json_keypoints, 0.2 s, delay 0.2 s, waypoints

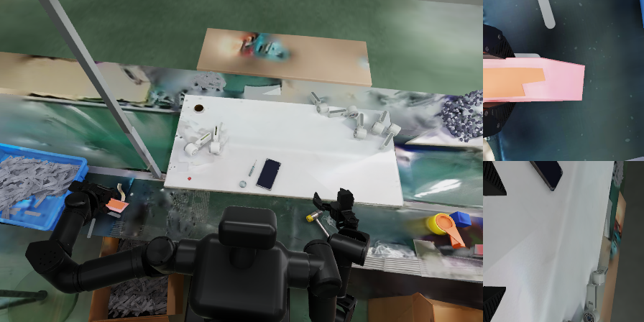R 382 -353 123, 81 18 -56, 25 -97 5, 108. L 255 640 11, 4 9 -99, 97 -24 1, 48. Camera -113 2 1251, 47 3 -88, 9 -100 1
{"right": {"points": [285.5, -374.4, 190.2, 366.7, -291.1, 119.9, 398.3, -414.7, 125.9]}, "left": {"points": [251.0, 629.1, 130.8, 288.4, 632.2, 11.9, 222.3, 648.7, 11.0]}}

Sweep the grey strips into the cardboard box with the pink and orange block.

{"left": {"points": [205.7, 636.5, 128.8, 234.9, 646.3, 9.6, 179.5, 650.4, 9.3]}}
